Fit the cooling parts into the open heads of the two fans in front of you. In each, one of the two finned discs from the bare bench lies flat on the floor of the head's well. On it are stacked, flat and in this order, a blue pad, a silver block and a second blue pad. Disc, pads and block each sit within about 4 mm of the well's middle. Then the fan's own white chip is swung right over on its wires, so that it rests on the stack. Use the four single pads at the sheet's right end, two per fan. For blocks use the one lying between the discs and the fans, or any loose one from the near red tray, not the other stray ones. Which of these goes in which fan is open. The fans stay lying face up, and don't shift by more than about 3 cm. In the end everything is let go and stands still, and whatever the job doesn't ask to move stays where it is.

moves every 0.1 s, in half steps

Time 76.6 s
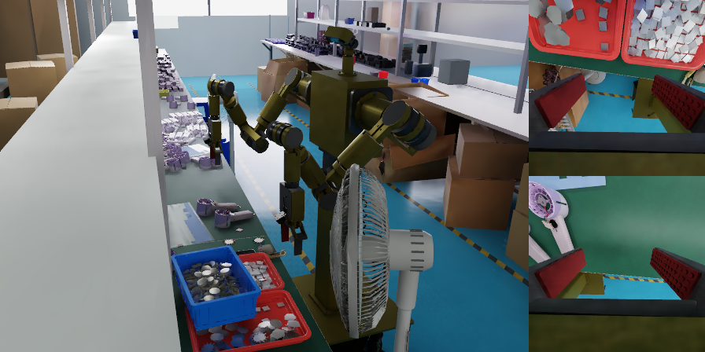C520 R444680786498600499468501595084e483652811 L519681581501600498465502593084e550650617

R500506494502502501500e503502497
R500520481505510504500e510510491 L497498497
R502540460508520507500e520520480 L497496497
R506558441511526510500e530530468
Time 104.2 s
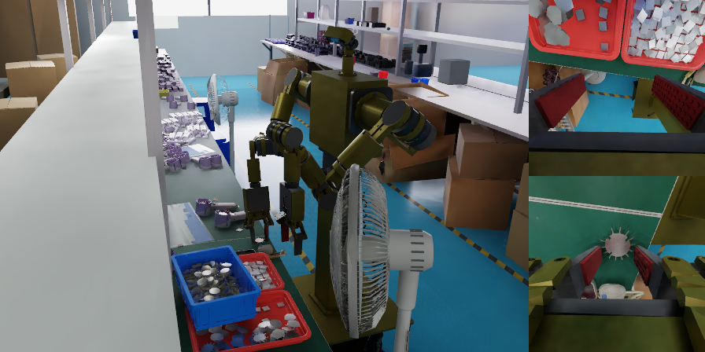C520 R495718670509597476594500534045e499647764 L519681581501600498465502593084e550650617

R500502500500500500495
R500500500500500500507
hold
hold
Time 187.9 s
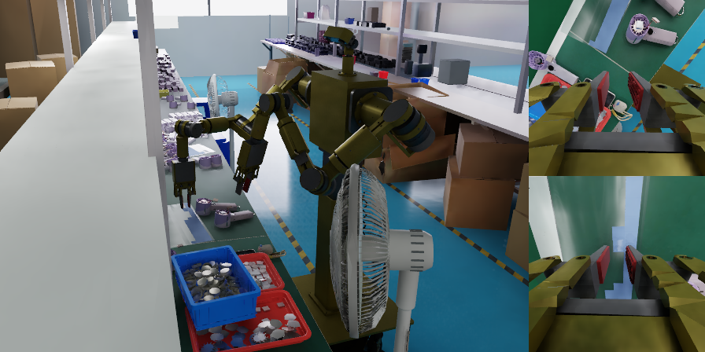C520 R414714744499600500593501537023e473634791 L479665667475595517568505573027e538635615

L501490490e493480472
L499500496
L501500498
hold
L516536457496496494500e519526483
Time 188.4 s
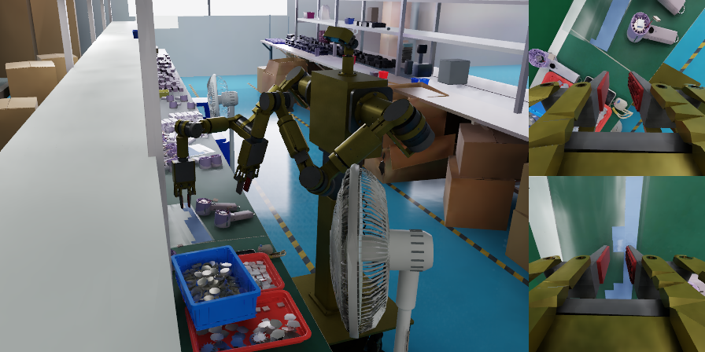C520 R414714744499600500593501537023e473634791 L479666664476596516568505574027e538634611

L551606380490492481500e555572454
L568620365487492478500e567580450
L542564430492494487500e537540475
L510514489
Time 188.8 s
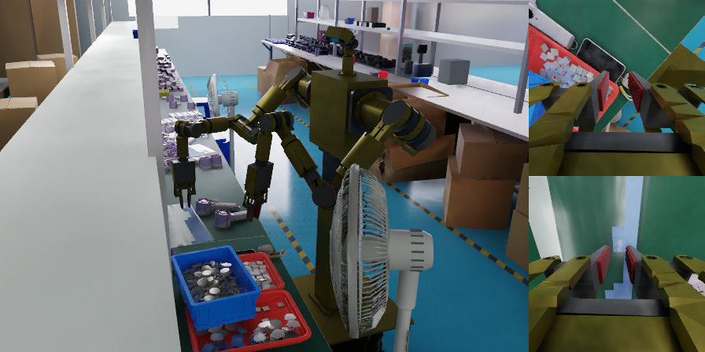C520 R414714744499600500593501537023e473634791 L489683645486599508565503576027e547645604

hold
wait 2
R502504501
R500508500
R500508500
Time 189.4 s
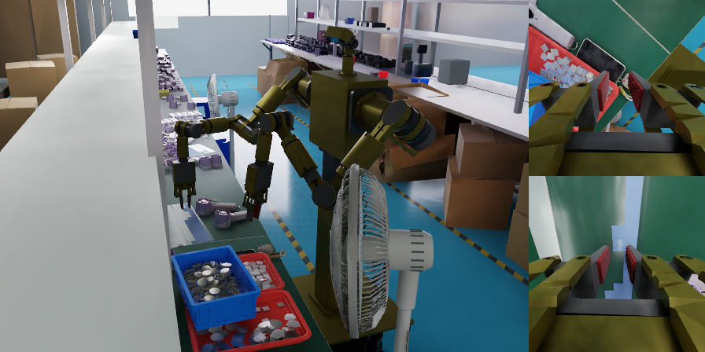C520 R414715743499600500593501537023e473634791 L489682645486599508565503576027e547645604

R500508500
R499508502
R499506502
R500506500
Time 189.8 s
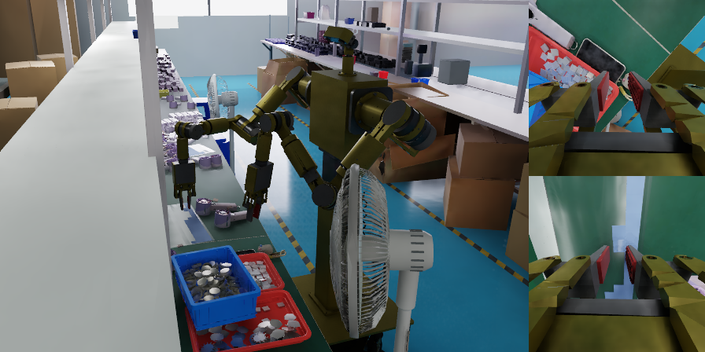C520 R414716743499600500593501536023e473634791 L489682645486599508565503576027e547645604

R500506500
R499506502
R500504500
R500504500
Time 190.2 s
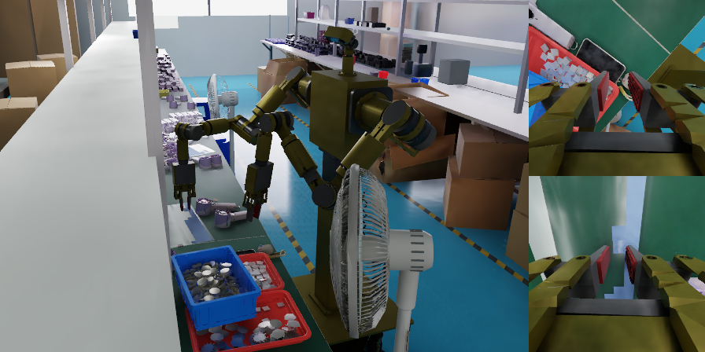C520 R414717743499600500593501536023e473634791 L489682645486599508565503576027e547645604

R500504500
R500506500
R500506500
R501504503e494494506
